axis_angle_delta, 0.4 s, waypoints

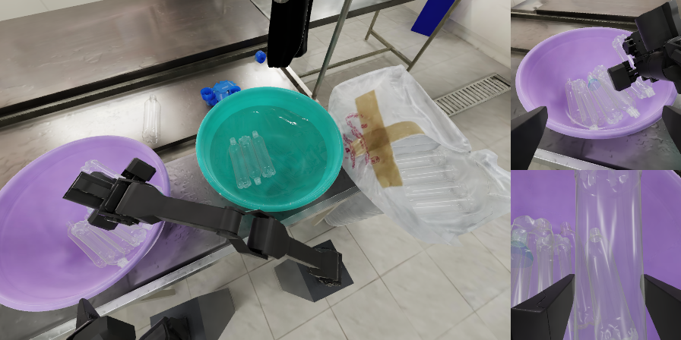R 401 248 186, 69 36 -62, 60 -77 22, 46. L 90 260 374, 85 28 -44, 31 -95 -1, 86. Camera 49 -19 716, 44 -17 -88, -36 -93 0

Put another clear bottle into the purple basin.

right position: -0.2 -0.1 0.5; rotation: -0.15 -0.01 0.99 0.2; gripper: 7.0
left position: 0.0 0.0 0.0; rotation: 0.89 0.05 -0.45 0.1
